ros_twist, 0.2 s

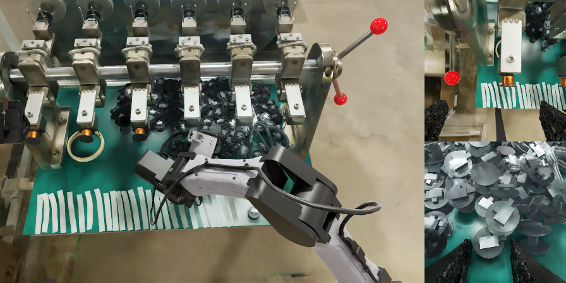R 347 -11 17, 71 -35 -61, -42 -91 4, 41. L 277 351 296, 45 -2 -89, 1 -100 2, 94. Camera -76 4 841, 49 -3 -87, -5 -100 1

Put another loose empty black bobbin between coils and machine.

right_twist: {linear: {x: -0.001, y: -0.002, z: -0.005}, angular: {x: -0.01, y: 0.01, z: 0.00}}
right_gripper: {position: 0.011}
left_twist: {linear: {x: 0.000, y: 0.000, z: 0.000}, angular: {x: 0.00, y: 0.00, z: 0.00}}
left_gripper: {position: 0.094}
